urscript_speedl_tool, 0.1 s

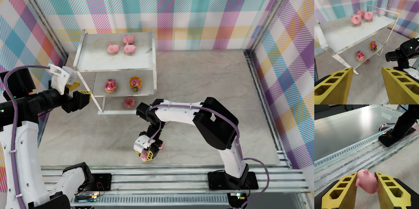R -66 782 201, -39 58 -72, -87 3 49, 35. L -262 522 361, 53 51 67, 79 -1 -62, 58. Camera 854, -1 87 50, 100 1 0

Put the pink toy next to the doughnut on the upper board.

speedl(in_tool([0.000, 0.000, 0.000, 0.00, 0.00, 0.00]), a=5) # right
rq_move(176) # right
speedl(in_tool([0.000, 0.000, 0.000, 0.00, 0.00, 0.00]), a=5) # left
rq_move(94) # left
